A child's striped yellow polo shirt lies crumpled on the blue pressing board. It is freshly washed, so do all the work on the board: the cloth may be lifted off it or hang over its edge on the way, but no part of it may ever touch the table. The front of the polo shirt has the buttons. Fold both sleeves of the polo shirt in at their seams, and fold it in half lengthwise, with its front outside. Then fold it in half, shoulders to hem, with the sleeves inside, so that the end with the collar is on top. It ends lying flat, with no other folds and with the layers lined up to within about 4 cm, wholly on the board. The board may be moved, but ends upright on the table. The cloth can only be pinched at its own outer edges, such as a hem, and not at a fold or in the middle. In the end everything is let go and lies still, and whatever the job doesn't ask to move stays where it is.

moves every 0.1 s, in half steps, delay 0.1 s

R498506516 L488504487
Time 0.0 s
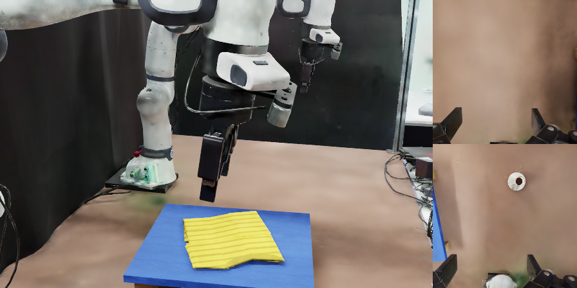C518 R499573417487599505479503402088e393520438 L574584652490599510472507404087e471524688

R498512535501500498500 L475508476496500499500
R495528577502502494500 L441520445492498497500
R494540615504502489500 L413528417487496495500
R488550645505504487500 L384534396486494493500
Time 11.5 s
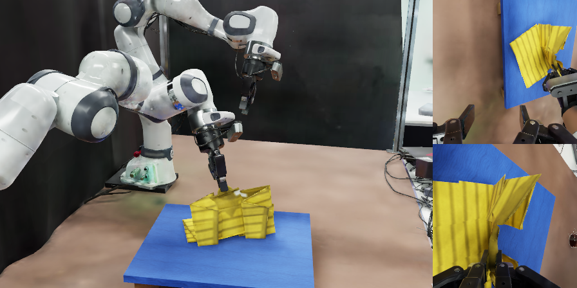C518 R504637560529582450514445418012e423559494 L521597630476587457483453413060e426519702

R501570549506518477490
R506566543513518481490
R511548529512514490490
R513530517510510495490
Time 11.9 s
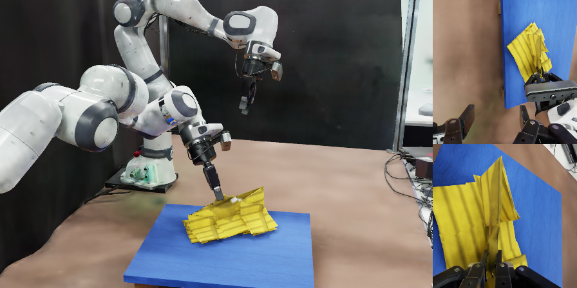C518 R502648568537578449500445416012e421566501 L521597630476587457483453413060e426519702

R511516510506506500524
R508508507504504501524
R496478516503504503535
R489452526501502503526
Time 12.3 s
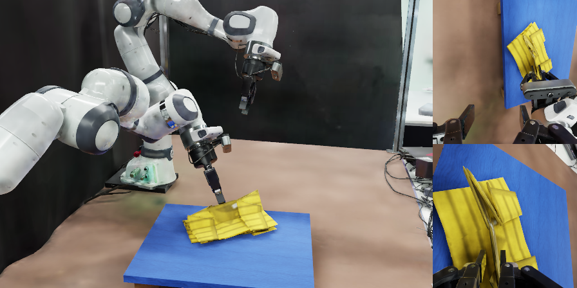C518 R503650569537578450497447415021e421567502 L521597630476587457483453413060e426519702

R480424503511504506517
R471406475516506508508
R471408421529510515500 L497502490
R474432414526508516500 L497502490
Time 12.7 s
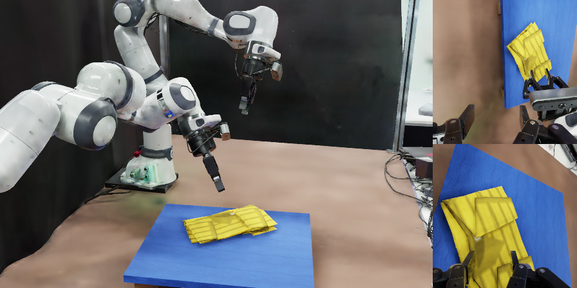C518 R503640572538580455495453412048e420563499 L521597630476587457483453413060e426519702

R474440373534510517500 L495504483503500497500
R465446349539510516500 L488510451507500492500
R456444329544512518500 L478518420513498488500
R450436310548514520500 L465524381517496483500
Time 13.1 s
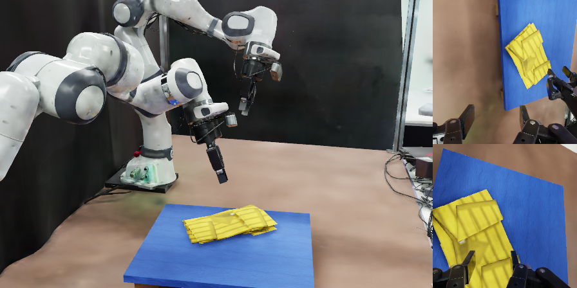C518 R505630560532590469492470405048e418544482 L520598626478588458481454413060e426519701

R444434303548512520500 L456530357520496480500
R443434305548510520500 L455534348523494478500
R444432314547510517500 L460536347523494477500
R450432322547510517500 L470536355525494477500
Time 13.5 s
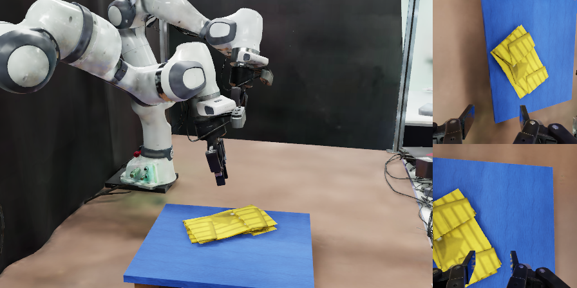C518 R503619535521597491485495401048e404526460 L513602604488593465478463410060e426519698

R455430331548510515500 L477530358525494477500
R461444367540506512500 L489520383519496483500
R467458403531504507500 L500514406515496488500
R473478452519498505500 L512506445509496493500
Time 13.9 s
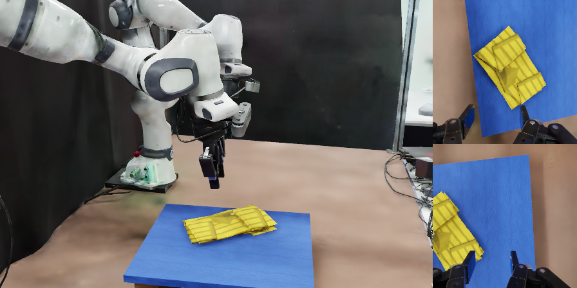C518 R500609510513598512477515404048e387519449 L506607584499597475476475406060e430519692

R475494487511496504500 L521500471508496496500
R481500506508494503500 L521496489505496498500
R486502510506494502500 L520494497505498498500
R490500509504494501500 L517494500505498498500
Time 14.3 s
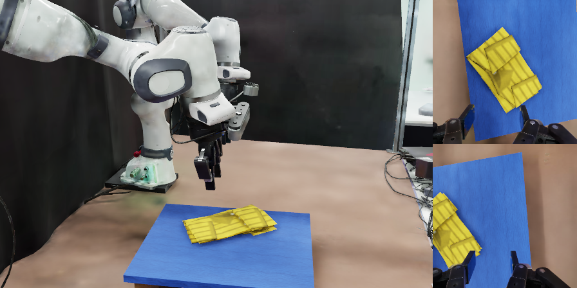C518 R498607505513598516475519405048e381519446 L505608579500597476476477406060e434519689

R490498509504494501500 L516496502505498498500
R493498508504494501500 L515496501
R494498504 L510498502
L503500503
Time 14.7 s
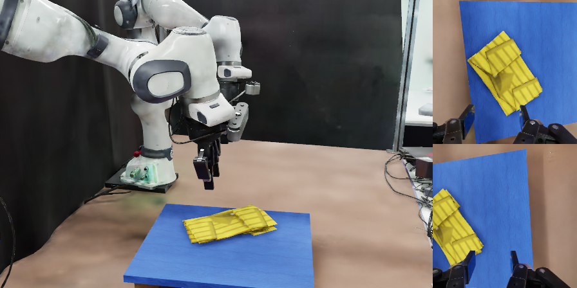C518 R497607506512598518477521405048e381519446 L507607579502597477476478405060e435519688

hold
L497500503
L497500503
hold
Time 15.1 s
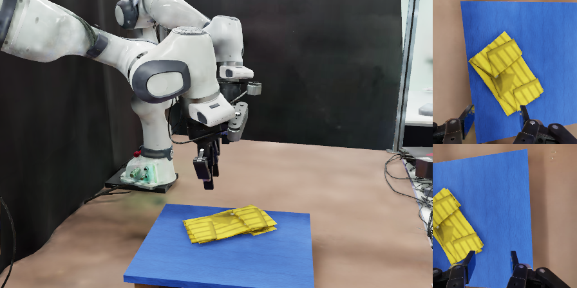C518 R497607506512598519478521405048e381519446 L508607579501598478476479405060e436519688

hold
hold
R495494496503490497514 L495514492502512494486
R492486493507482492514 L489530483505526491486
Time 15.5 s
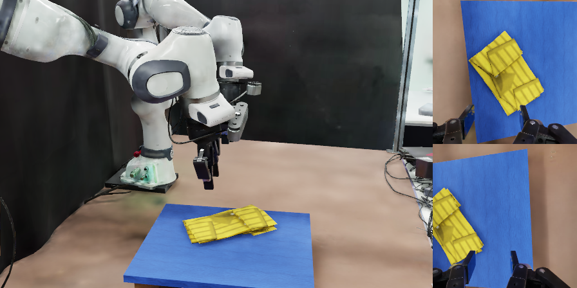C518 R497607506511597519479521405049e380519446 L508607579501598479476479405059e436519687

R484468486516460480511 L478568460512556485490
R480452478522442468500 L471600439518584481500
R475440470527428455500 L464628417519606482500
R467434467531422445500 L460644400523620485500
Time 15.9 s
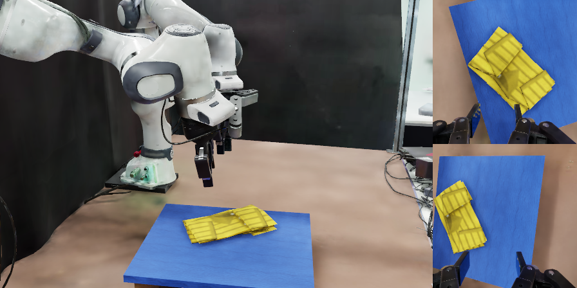C518 R496604506513595527496528404062e377519445 L505613578505599486458489410046e439519685

R462432469529420438500 L456650393523624489500
R460434470527422431500 L457650389525626494500
R459434472525424426500 L463628402522606499500
R460436475524426423500 L467606416518586502500
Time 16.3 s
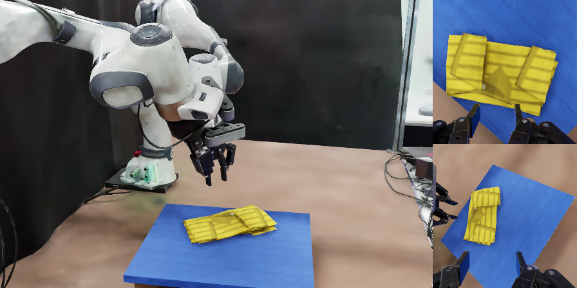C518 R492592500524583551548536420062e362520434 L499635565510599498412508454047e458524673

R460436475520432420500 L478568443511556504500
R462436476521438418500 L487538465507534505500
R468448482517450430500 L492514482503520503500
R472458488513462441500 L494504494504514501500
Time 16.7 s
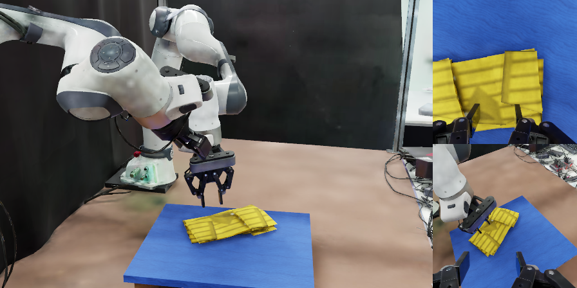C518 R487583495532565569582517446062e351525421 L497646557509600501403509478047e470530665

R482474496507478462500 L491502497502512501500
R492488504506488479500 L490506498502510501500
R500496506502496490500 L489508500502508501500
R506500506 L491508501
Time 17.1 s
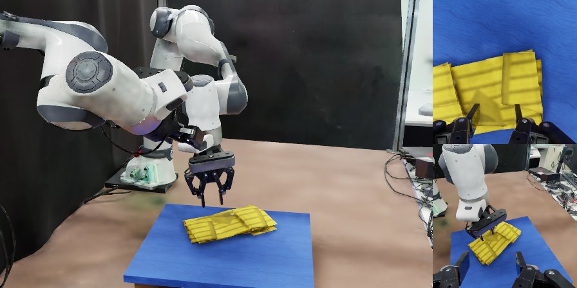C518 R483578494534555576590503457062e346530413 L496645556509600501402509482047e470531664

R509502503 L495506502
R509502503 L499504502
R509502503
R508502501
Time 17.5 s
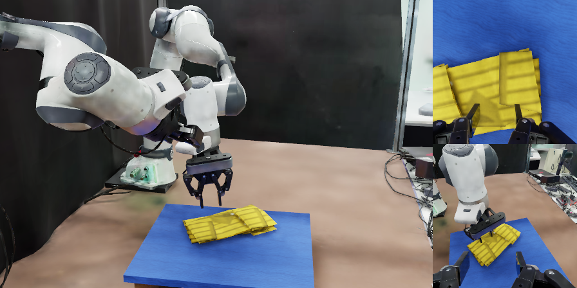C518 R483578494535555576590501457062e346530412 L496646556509600501402509484047e470531663

R506502500
R505502498
R503502499 L496500499
L496500499
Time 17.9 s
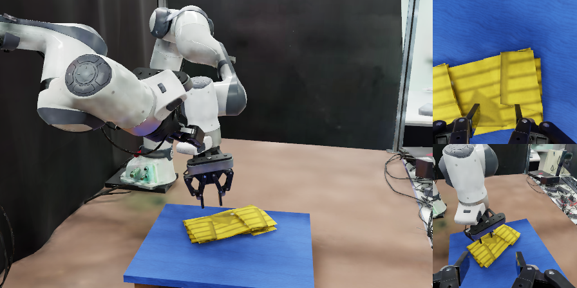C518 R484578495535554576590501457062e347530411 L496646557509600502402509484047e470531663

L496500499
L496500499
L496500499
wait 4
L497534497500500500487
L496568492500500500487
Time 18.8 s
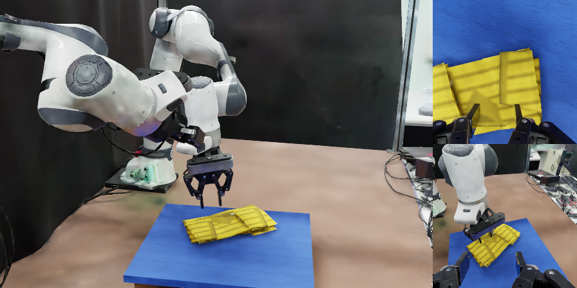C518 R484579494535554576590501457062e347530411 L496646557508600502402509484045e470531663

L500584494500500500491
L506588494
L513570494
L515550495498498495500
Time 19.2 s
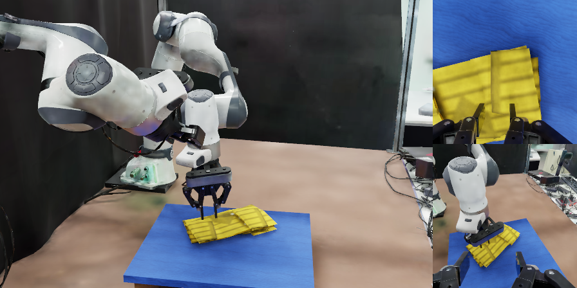C518 R484578494535555576590501457062e347530411 L494656557506600503401506485034e473534660

L513526494496498492500
L513510494496498492500
L512504496497498490465
L512504496499496491465
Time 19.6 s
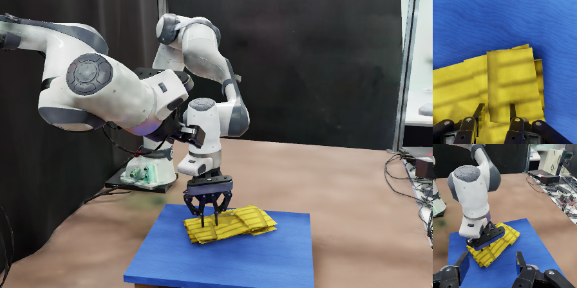C518 R484578495535555576590501457062e347530411 L494661556505600502401505485032e475537658

L511504498499496491469
L513506498499498491479
L509504499498498493488
L506504500499498497488
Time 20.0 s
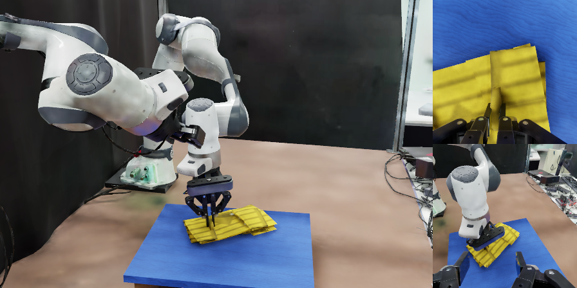C518 R484578494535555576590501457062e347530411 L495661556507600502402508484012e475537658

L504504501498498499488
L501504503
L501504503
L499504504
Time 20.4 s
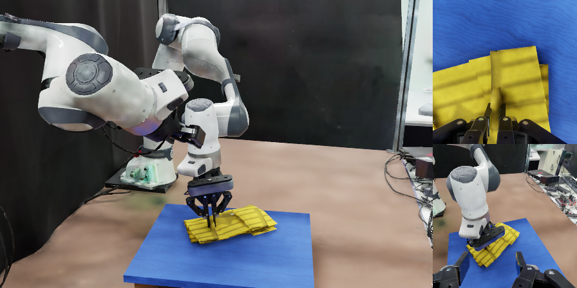C518 R484578494535555576590501457062e347530411 L496661555508600501402509483012e475537658

L499504504
L499504504
L499502504
L499494504
L500486506501496503490
L500468506501490504490
L502450507501486504490
L501424509497476508490
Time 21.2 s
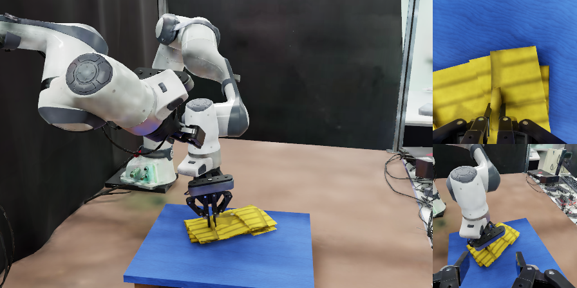C518 R484578494535555576590501457062e347530411 L496661555508600501402508482012e475536659

L503400510497470508490
L502372513497462509490
L502354518495456507490
L501336520495448509490
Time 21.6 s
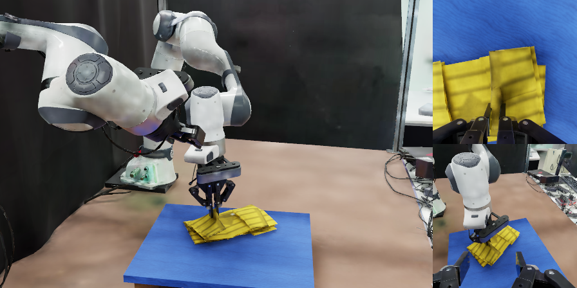C518 R484578494535555576590501457062e347530411 L498653555506600499405506470012e473534661

L500324523493442508490
L499310525492434510490
L499300527490428511490
L497294531489424513490
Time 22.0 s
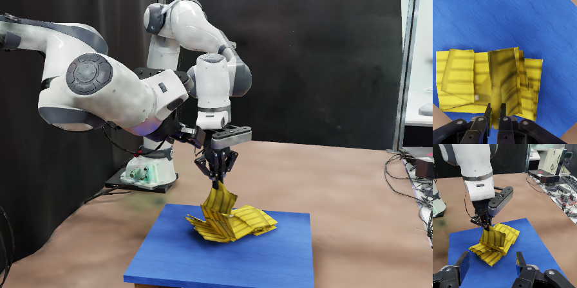C518 R484578494535555576590501457062e347530411 L501632556505600495417501444012e464527669

L497294533487424512490
L495296538484426514490
L493298542483426513490
L489302549482430515490
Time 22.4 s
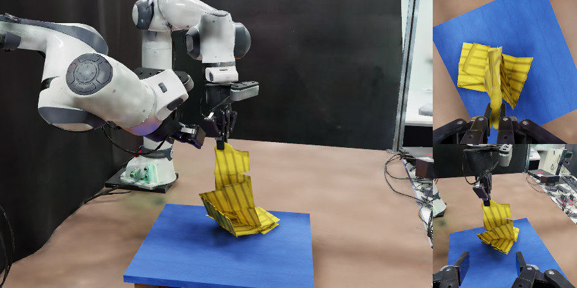C518 R484578494535555576590501457062e347530411 L504600560505599488449492414012e452521677

L485302552482432515490
L480304556480438514490
L476306559479442516490
L470310564477448515490
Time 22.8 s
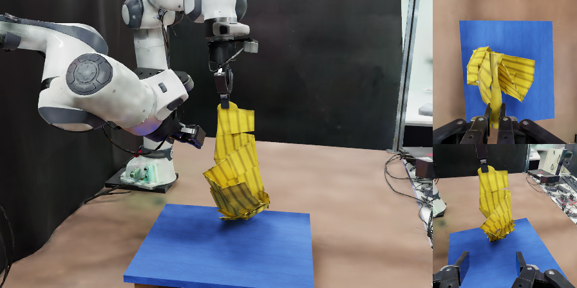C518 R484578494535555576590501457062e347530411 L506573567507598480483482403012e442519684

L469314568477452517490
L467326569477458515490
L465338566479464516490
L464356559482472515490
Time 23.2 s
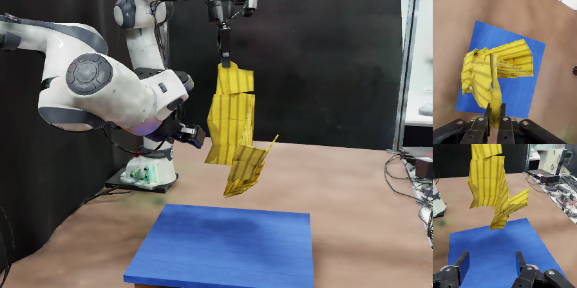C518 R484578494535555576590501457062e347530411 L506551576509596472508471404012e434519689

L462368552482476515490
L463386542484482514490
L464398536486486514490
L465414526489490513490
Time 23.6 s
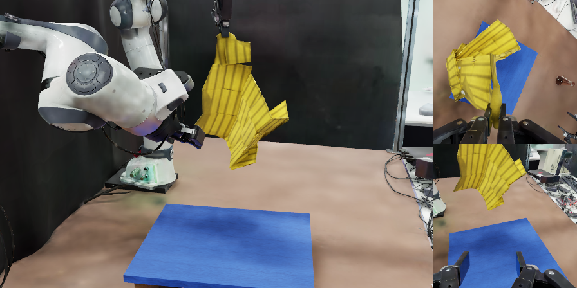C518 R484578494535555576590501457062e347530411 L505530586511593465527463411012e429519693

L467426520490494511490
L468444512492498510490
L469456508493500508490
L469470504495504507490
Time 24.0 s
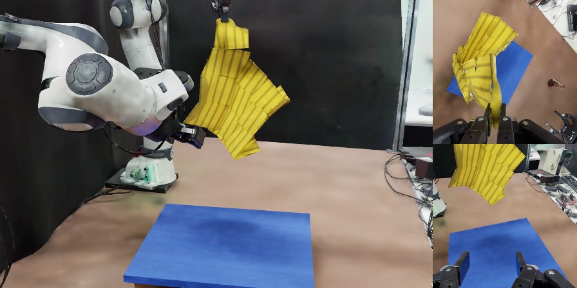C518 R484578494535555576590501457062e347530411 L505522590511592461534460415012e429519693

L468478499498506506490
L469482497498506506490
L469482497498506506490
L469482497498508506490
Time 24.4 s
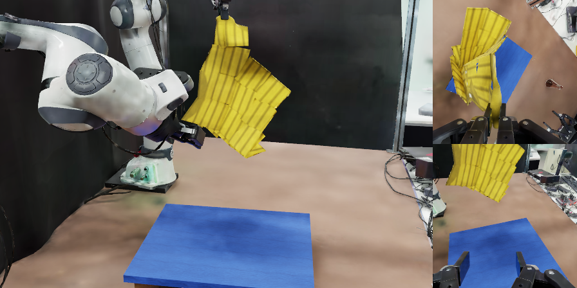C518 R484578494535555576590501457062e347530411 L505520590511591461535460416012e429519694

L469484497498508506490
L475486497499508504490
L484490496
L492496497
